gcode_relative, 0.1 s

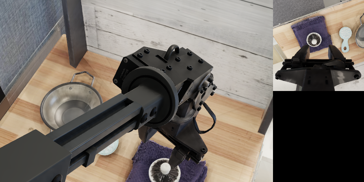R 257 -29 113, 3 12 -99, 30 95 12, 41. Camera -9 -109 599, 54 24 -80, 41 -91 0

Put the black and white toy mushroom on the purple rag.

G91 G1 X0.0 Y0.0 Z0.0 A0.0 B0.0 C0.0 S41.7
